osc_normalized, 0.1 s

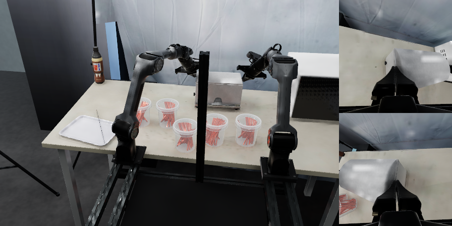R 536 -187 164, 47 44 -77, 25 -90 -36, 0. L 523 71 176, 57 -28 -77, -2 -95 33, 0. Camera -966 -34 836, 85 14 -52, 16 -99 0

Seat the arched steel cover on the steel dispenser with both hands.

[0.000, -0.001, 0.006, -0.005, -0.005, 0.002, 1.00, -0.004, 0.002, -0.002, 0.000, 0.000, 0.000, 1.00]
